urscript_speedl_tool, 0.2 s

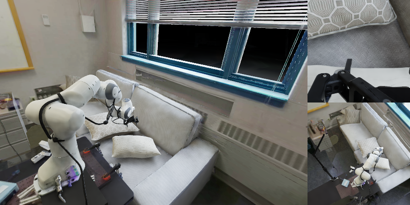R -176 886 1252, 8 96 26, 97 -13 18, 87. Camera 1058, 2 44 90, 100 -5 0

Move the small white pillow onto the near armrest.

speedl(in_tool([-0.045, -0.015, 0.132, 0.03, -0.03, 0.00]), a=5)
rq_move(0)
